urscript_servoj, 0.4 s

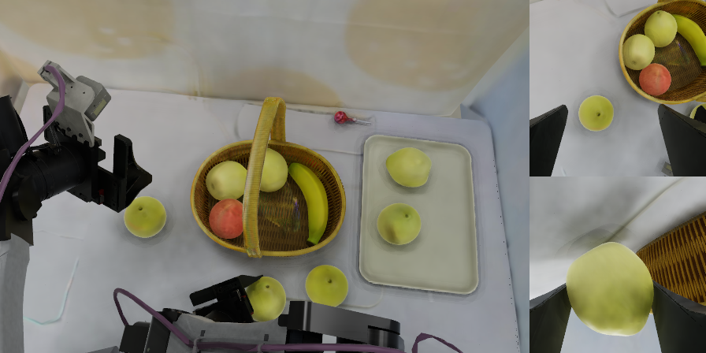R joints 81 114 70 -67 30 -23, 133 -8 46, 45 -38 -81, 87 40 30, 71. L joints 13 68 68 -50 40 23, 293 196 243, 64 -51 -58, -50 -84 19, 87. Camera 3 4 864, 40 -2 -92, -1 -100 2
servoj([1.4214, 1.9841, 1.2260, -1.1691, 0.5290, -0.3997]) # right
rq_move(47) # right
servoj([0.2225, 1.1782, 1.1898, -0.8647, 0.6903, 0.3937]) # left
rq_move(1) # left

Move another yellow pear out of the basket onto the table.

servoj([1.4217, 1.9839, 1.2216, -1.1638, 0.5492, -0.4044]) # right
rq_move(95) # right
rq_move(0) # left
